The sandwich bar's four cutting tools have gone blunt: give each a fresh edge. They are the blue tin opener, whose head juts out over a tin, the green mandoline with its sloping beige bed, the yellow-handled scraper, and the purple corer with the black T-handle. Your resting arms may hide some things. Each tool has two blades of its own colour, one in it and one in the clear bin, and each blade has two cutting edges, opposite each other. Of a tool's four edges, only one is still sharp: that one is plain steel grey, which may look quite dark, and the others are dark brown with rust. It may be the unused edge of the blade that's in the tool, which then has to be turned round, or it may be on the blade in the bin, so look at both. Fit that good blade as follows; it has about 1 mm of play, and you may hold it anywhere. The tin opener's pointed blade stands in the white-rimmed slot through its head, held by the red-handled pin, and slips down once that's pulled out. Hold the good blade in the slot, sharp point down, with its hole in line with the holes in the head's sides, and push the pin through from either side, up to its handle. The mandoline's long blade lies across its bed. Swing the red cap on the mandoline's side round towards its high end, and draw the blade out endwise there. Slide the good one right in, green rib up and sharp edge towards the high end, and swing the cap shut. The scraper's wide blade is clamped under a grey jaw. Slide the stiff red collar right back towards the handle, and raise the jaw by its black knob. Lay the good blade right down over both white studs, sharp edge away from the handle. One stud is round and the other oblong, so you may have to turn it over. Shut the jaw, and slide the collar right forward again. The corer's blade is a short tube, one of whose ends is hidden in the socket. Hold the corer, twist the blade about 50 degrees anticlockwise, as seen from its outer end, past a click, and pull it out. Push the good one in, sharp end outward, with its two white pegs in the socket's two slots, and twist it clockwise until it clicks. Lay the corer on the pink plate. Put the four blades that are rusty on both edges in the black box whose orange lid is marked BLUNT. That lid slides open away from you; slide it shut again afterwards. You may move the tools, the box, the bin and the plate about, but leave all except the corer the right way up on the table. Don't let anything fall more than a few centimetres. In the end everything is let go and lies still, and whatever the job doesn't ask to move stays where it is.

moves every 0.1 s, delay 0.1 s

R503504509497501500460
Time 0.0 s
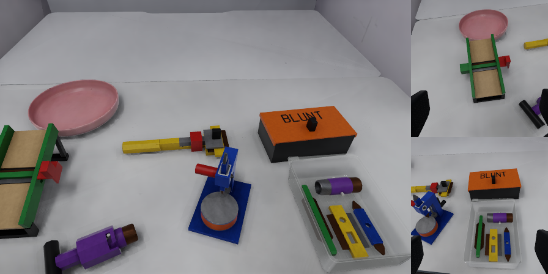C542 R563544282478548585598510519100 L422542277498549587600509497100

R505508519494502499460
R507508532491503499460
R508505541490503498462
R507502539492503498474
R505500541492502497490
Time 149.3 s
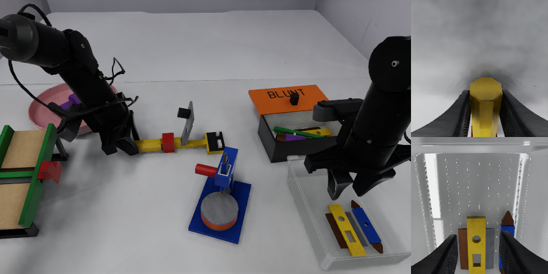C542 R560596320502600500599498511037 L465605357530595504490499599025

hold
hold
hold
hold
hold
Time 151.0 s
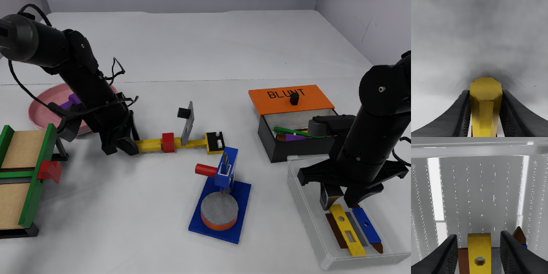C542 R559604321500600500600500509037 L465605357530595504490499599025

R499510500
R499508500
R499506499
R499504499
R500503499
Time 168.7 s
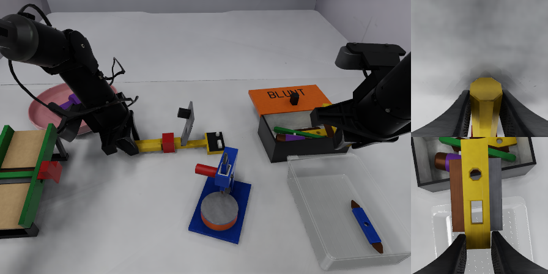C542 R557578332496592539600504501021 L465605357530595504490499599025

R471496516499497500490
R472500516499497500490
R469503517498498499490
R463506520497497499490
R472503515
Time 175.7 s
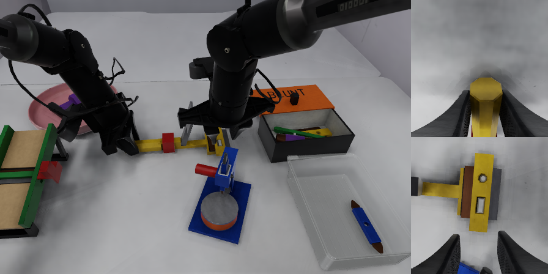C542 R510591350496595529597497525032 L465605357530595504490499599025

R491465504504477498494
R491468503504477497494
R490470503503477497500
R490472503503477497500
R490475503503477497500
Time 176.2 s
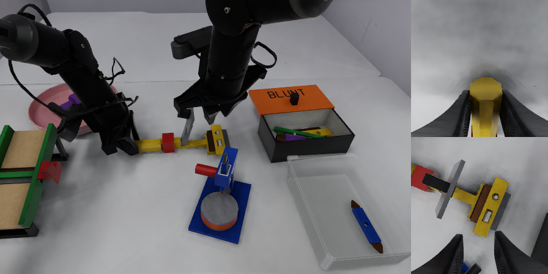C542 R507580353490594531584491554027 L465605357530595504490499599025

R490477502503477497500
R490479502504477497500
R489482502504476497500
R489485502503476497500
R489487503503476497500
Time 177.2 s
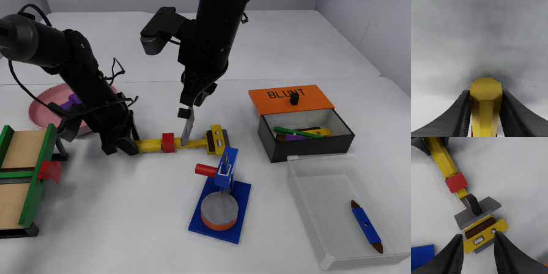C542 R498572355480593529531478592027 L465605357530595504490499599025

R488504505502477497500
R488506505502479497500
R491507504501483498500
R493506503500487498500
R494503502500491499500
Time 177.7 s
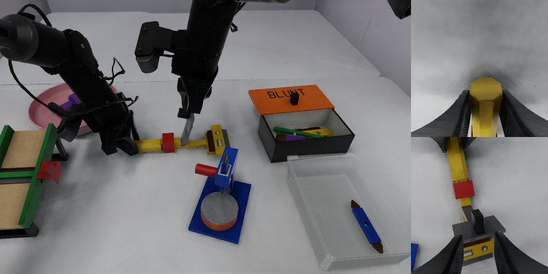C542 R494576357477594526502474597027 L465605357530595504490499599025

R495502502500493500500
R496503502500494500500
R495503502500494500500
R495503503500494500500
R496500503500496501500
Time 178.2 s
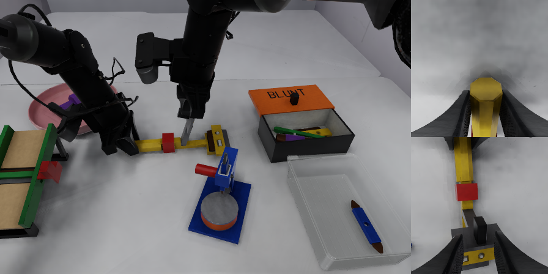C542 R493579357477594524492474596027 L465605357530595504490499599025

R497498502
R498496501
R498495501
R498495501
R498495501
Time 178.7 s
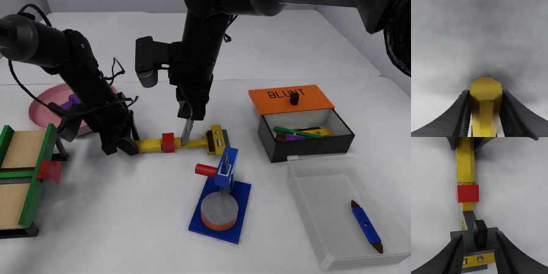C542 R492580358477595523489474596027 L465605357530595504490499599025

R499496501
R500497501
hold
hold
hold
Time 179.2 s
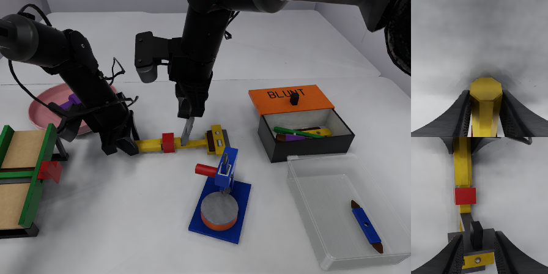C542 R492579358475594523489474596027 L465605357530595504490499599025

hold
R497506500
R495510500
R494515502
R493517504501499501500
R493515505
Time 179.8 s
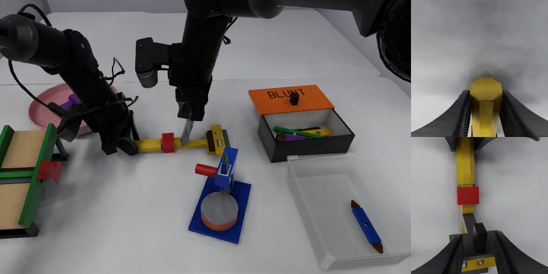C542 R491582358476595522489475596027 L465605357530595504490499599025

R493513504
R495509501
R496506500
R497503500
R498503499
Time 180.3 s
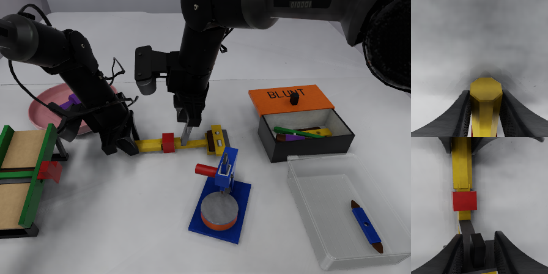C542 R490585359475594523489474596027 L465605357530595504490499599025

R498503499
R498503499
R499503500501500500495
R499502500500500500495
R499501499500500500494
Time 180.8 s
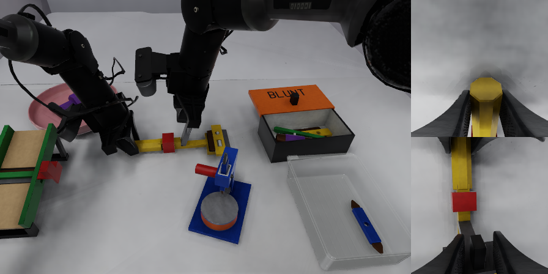C542 R490586360475594523489474596025 L465605357530595504490499599025

R499500499500500500494
R499500499500500500494
R499500499500500500494
R500500500500500500494
R500500500500500500495
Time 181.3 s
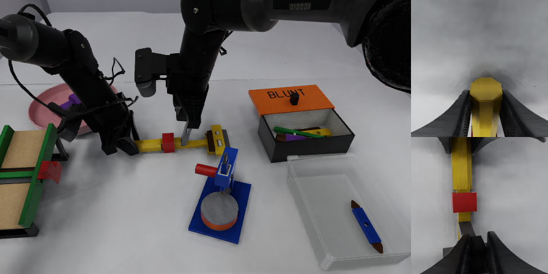C542 R490586359475594523489474596014 L465605357530595504490499599025

R500500500500500500495
R500500500500500500495
R500500500500500500507
hold
R507501501
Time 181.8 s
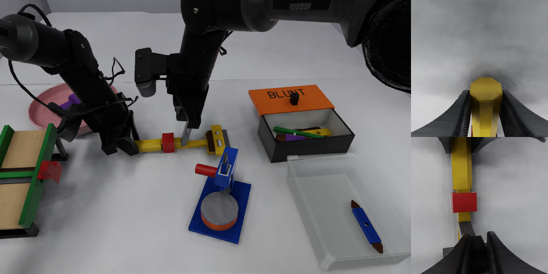C542 R490586359475594523489474596014 L465605357530595504490499599025

R515503503498500500500
R524506504497500500500
R531510504496499499500
R539516505495500498500
R545522506494499497500
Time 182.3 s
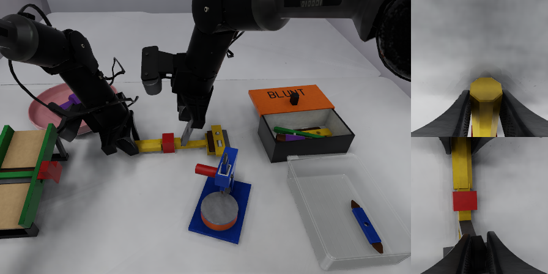C542 R491586359470593522491475596014 L465605357530595504490499600025

R547530507494499495500
R547537507494498494500
R540539504494498494500
R532539503494498495500
R522532502495498497500
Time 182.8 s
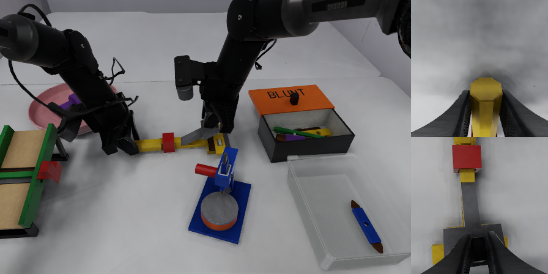C542 R504593361471594516491481598013 L465605357531595505489499599025

R515525501496498498500
R510516500
R508511500
R507509499
R507508499
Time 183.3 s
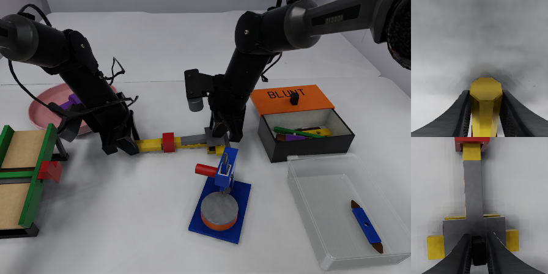C542 R507599362472595512489484598013 L465605357531595505489499599025

R507507500
R507507500
R506506499499500499514
R505504499499500499514
R503501500500501499508
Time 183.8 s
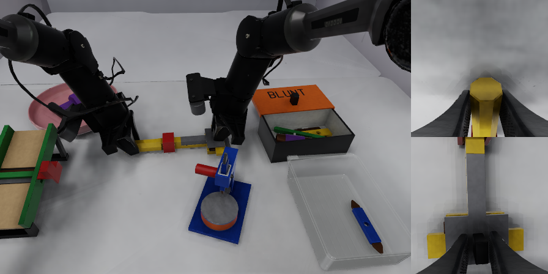C542 R508601361473595511489485598018 L465605357531595505489499599025

R502501498
R501501498
R502501498
R499494497
R497487495500499500500
R488479494
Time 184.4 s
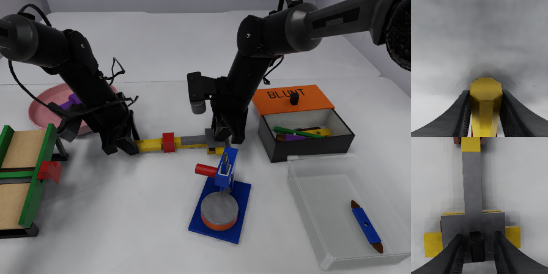C542 R509601362473595512489484598026 L465605357531595505489499599025

R479471494500499502500
R464470496501499504500
R453471498503499506500
R457478498503499506500
R461489498502500505519
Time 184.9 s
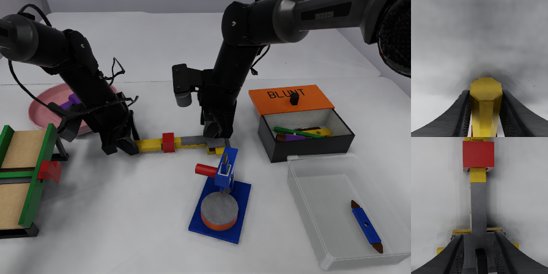C542 R503596360473596510488486598026 L465605357531595505490499599025

R466496498501500505519
R468497500501501505510
R470496500501500505500
R476493500501500504500
R479492501502500504500
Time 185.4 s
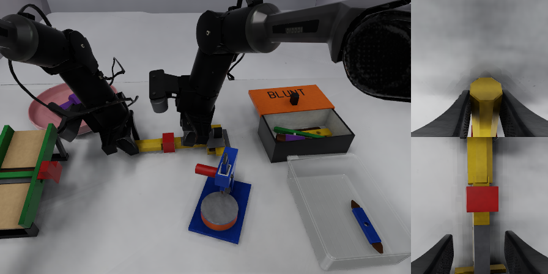C542 R491598358471595510488486598045 L465605357531595505490499599025

R481492501502500504500
R481493501502500504500
R482494501502500504500
R482493501502500504500
R482493502502501505500
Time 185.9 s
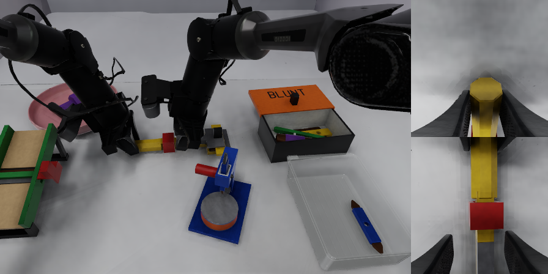C542 R488600357471595509487487598045 L465605357531595505490499599025

R482491503502501505500
R484490504503501505500
R485490503502500505500
R486490503502500504500
R486490503502500504500
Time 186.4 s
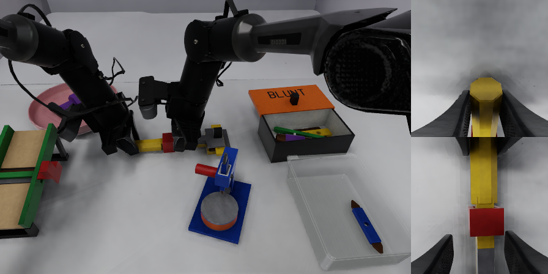C542 R487601357470595509488487598045 L465605357531595505489499599025

R486490502502500504500
R489491501502500504500
R494492502502500503500
R497494503
R500495503
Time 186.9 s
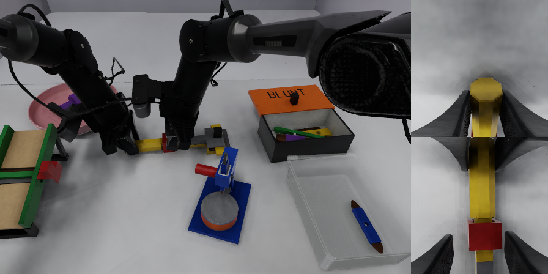C542 R484600357468594510488486598045 L465605357531595505489499599025

R500496502
R500496502
R501497501
hold
hold
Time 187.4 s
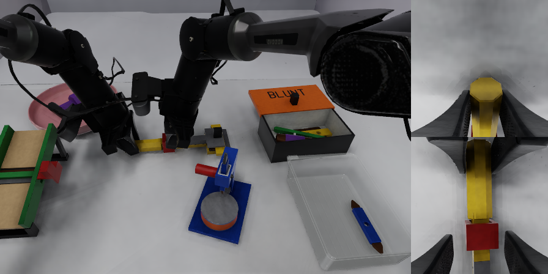C542 R483599357467594511488485598045 L465605357531595505489499599025

hold
R501503499
R501502499
R501502499
R501502499
R500502499
R500502499
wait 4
R499506501
R497510502
R495514503499500499500
R493515504
R493511504
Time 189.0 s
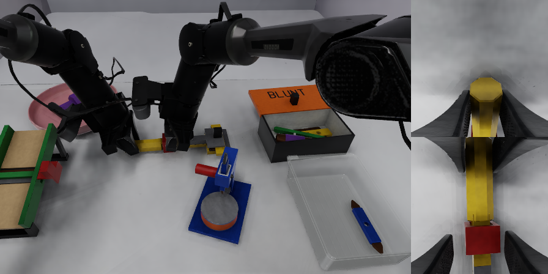C542 R483602358467594510488485598045 L465605357531595505489499599025

R494507502
R495503502
R496499502
R496498502
R496498502
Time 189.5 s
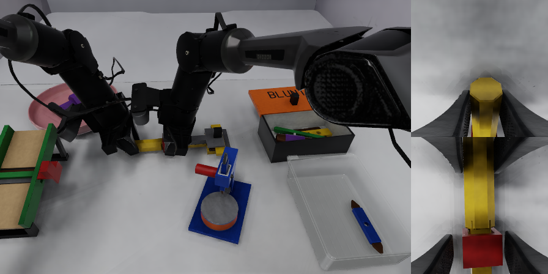C542 R482605358468594509488486598045 L465605357531595505489499599025

R496498502
R497498501
R499500500500500500475
R500500500499500500475
R501501500499500500487
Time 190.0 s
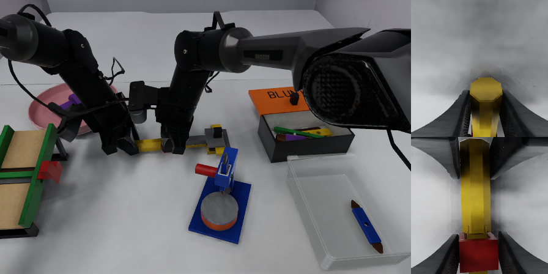C542 R481604359467594510488485598033 L465605357531595505489499599025

R501501500500500500489
R501500500500500500489
R501501500500500500489
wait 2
R509501501
R516501503
R525502503
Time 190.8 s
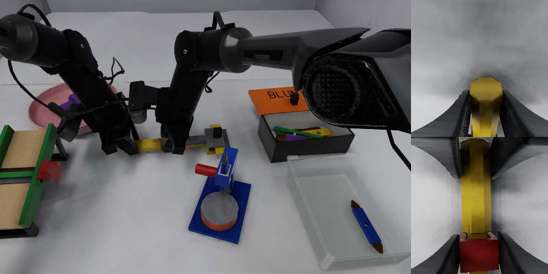C542 R481604359467594510488485598032 L465605357531595505490499599025

R530502504
R525501503
R523501503500500499490
R521501503
R521502503
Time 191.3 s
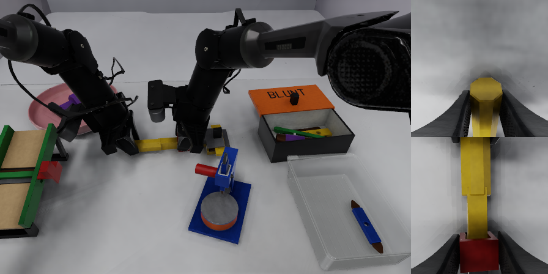C542 R489604359466594510488485598032 L465605357531595505490499599025

R520502503
R516501502
R515501502
R515501502
R515501502
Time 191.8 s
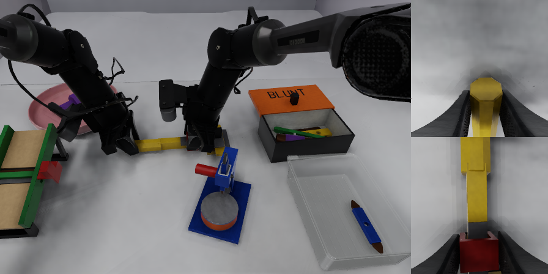C542 R494604360466594510488485598032 L465605357531595505490499599025

R515501502
R514501502
R511501502
R508501501
R508501501
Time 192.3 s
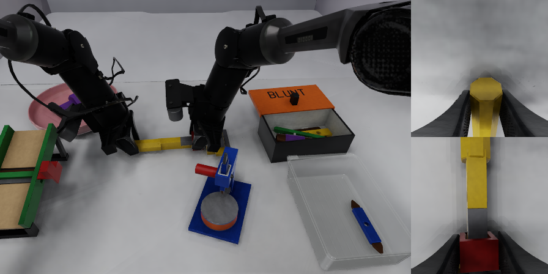C542 R496604360466594510488485598032 L465605357531595504490499599025

R508501501
R508501502
R507501502
R506501502
R506501502
R505501502
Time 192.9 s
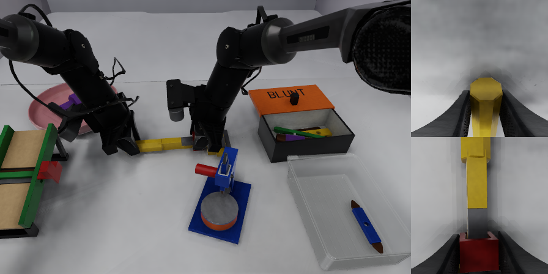C542 R497604360466594510488485598032 L465605357531595504490499599025

R504501502
R504501502
R503501502
R503500501
R503500501500501499514
R503501501500501499512
R502500501500501499508
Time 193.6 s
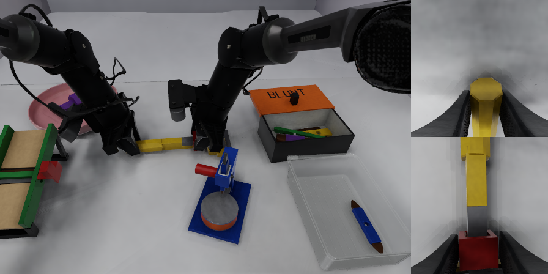C542 R498604361466594510489485598039 L465605356531595504490499599025

R497501498
R497502497
R497501497
R502494497
R507486497
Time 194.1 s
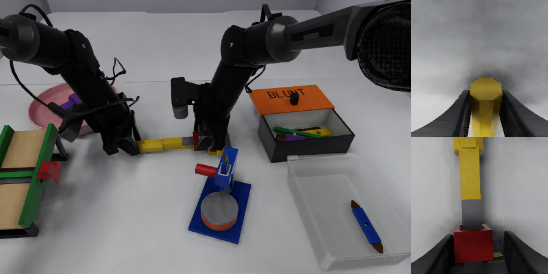C542 R499604361467594511490485598043 L465605356531595504490499599025

R519478497 L499500500500500500520
R528473496 L499500500500500500520
R527476496 L500500500500500500516
R525474493499500502500 L505497500
R522471489499500504500 L508496500
